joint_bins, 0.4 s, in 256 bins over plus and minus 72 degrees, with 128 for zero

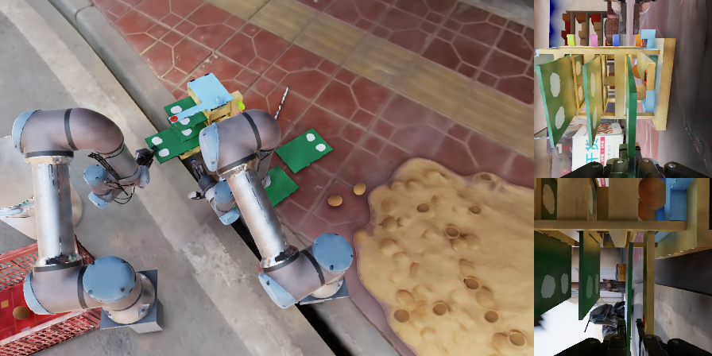R joints 113 -29 113 -83 87 90, 571 101 226, 90 44 0, 0 0 -100, 12. L joints 91 -28 107 -79 -225 91, 643 253 227, 72 -69 1, 1 -1 -100, 7. Camera -335 -2 1546, 51 -13 -85, -14 -99 6

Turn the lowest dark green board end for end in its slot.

128 128 128 128 128 128 35 124 128 127 129 124 128 1
